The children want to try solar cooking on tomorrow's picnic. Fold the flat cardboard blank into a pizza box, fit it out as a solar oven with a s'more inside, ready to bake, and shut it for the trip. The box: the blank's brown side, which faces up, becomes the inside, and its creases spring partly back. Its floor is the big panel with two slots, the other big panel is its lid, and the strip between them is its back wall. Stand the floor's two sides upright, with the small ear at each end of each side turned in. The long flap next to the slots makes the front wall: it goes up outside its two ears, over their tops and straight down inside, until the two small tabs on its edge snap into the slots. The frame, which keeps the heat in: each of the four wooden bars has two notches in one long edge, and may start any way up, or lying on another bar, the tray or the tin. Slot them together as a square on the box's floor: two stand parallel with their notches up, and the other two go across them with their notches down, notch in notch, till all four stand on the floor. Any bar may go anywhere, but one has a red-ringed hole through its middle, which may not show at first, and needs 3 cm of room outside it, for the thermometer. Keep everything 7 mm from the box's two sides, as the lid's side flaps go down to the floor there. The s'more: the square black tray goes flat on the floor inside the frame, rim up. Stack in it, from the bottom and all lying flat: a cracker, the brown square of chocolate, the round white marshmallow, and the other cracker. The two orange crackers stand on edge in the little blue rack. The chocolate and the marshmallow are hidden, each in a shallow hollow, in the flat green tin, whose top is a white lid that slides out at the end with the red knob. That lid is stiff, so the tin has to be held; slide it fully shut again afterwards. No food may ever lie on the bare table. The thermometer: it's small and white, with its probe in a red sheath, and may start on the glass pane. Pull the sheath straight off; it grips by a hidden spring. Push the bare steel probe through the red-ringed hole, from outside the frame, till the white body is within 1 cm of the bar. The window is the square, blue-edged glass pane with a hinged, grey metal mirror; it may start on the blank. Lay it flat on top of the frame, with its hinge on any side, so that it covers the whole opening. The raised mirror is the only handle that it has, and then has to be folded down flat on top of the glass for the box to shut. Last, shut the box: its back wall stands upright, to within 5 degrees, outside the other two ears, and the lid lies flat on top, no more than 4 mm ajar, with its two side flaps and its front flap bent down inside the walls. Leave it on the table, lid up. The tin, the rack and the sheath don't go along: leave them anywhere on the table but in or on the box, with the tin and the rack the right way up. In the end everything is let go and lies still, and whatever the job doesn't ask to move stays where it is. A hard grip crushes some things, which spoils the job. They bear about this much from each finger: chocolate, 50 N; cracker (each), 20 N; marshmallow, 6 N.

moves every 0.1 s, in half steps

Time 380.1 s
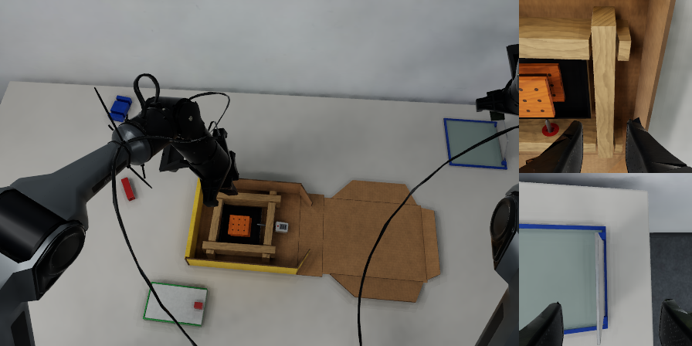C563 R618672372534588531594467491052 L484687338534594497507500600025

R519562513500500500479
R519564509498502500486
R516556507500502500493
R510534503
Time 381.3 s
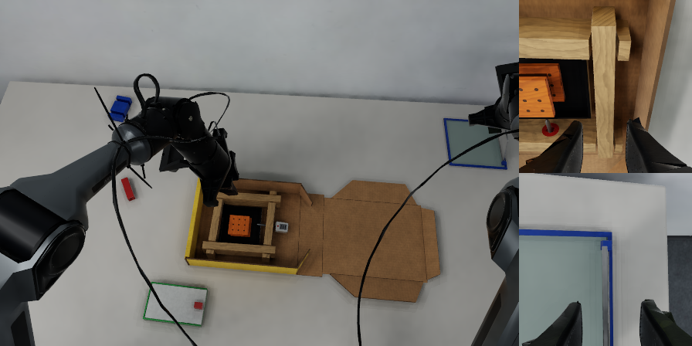C563 R623688375535588532593465492032 L484687338534594497507500600025

R502520498
R502512498
R502508496
R500506498
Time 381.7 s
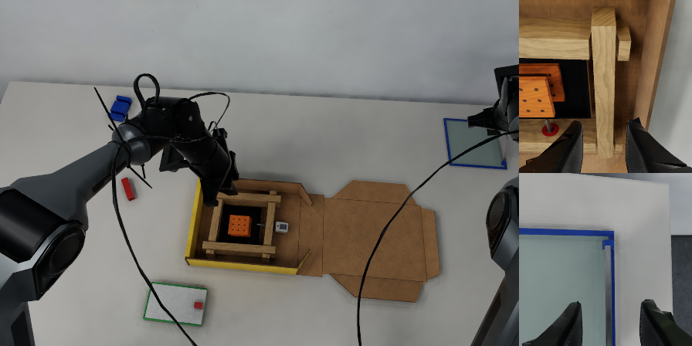C563 R623689375535588532593465492032 L484687338534594497507500600025

R500506498
R500504498500502502468
R500504498500502502468
R500504498498500502484
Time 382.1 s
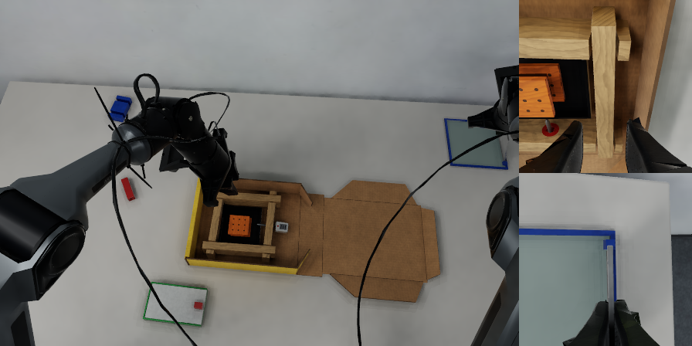C563 R623690375535588532593465492002 L484687338534594497507500600025

hold
hold
hold
hold
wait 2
